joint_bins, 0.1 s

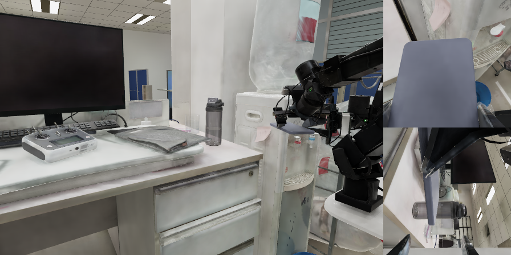R joints 55 108 31 77 -4 -87, 256 77 131, 52 85 -2, 6 -2 100, 49. L joints -21 46 29 -22 5 8, 249 188 125, 64 -36 -67, -50 -87 -1, 79. Camera -187 859 278, 82 -54 -21, -55 -84 0

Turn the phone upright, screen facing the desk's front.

130 133 135 125 128 125 140 127 128 128 128 127 128 110
